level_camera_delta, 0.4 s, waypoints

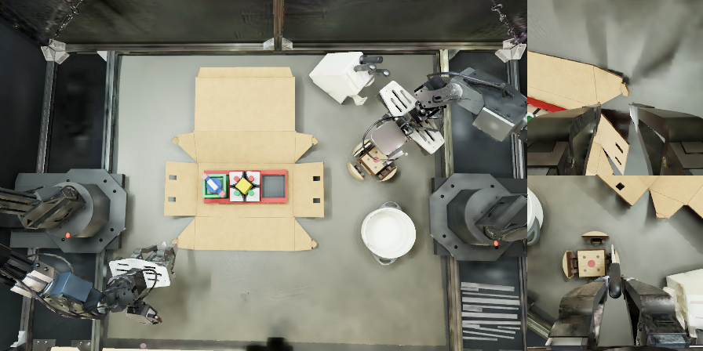R 233 727 161, -29 95 -15, -62 -7 78, 13. L -247 807 -84, 32 87 36, -94 35 -1, 27. Camera 860, -3 99 10, 100 3 0

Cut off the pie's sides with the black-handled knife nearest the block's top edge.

R498462508500500499487 L500500500500499501501
